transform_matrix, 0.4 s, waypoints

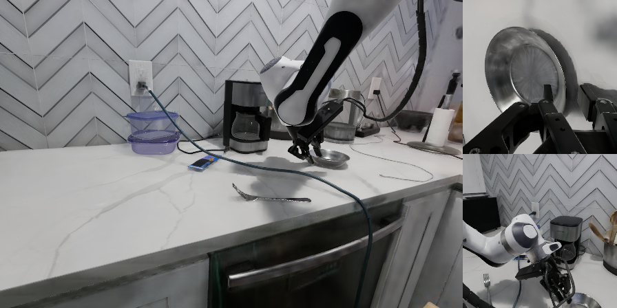R 531 -324 30, -8 -60 -80, 9 79 -60, 29. Camera 52 327 269, 79 -53 -31, -54 -84 5
matrix: -0.992 0.093 -0.081 0.531 0.123 0.794 -0.596 -0.324 0.009 -0.601 -0.799 0.030; gripper: 0.029

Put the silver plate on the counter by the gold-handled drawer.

matrix: -0.992 0.093 -0.079 0.529 0.122 0.794 -0.596 -0.323 0.008 -0.601 -0.799 0.031
